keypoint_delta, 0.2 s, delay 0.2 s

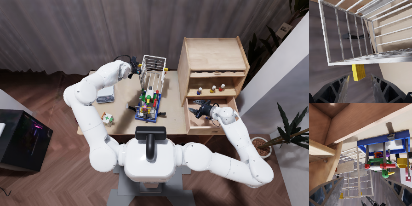R 263 1034 548, -60 54 59, -65 10 -76, 53. L -109 961 810, 33 67 67, -27 74 -61, 29. Camera 1274, 1 88 48, 100 -1 0

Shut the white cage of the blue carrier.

R583538523556467537517461569 L503502508501494505500500497
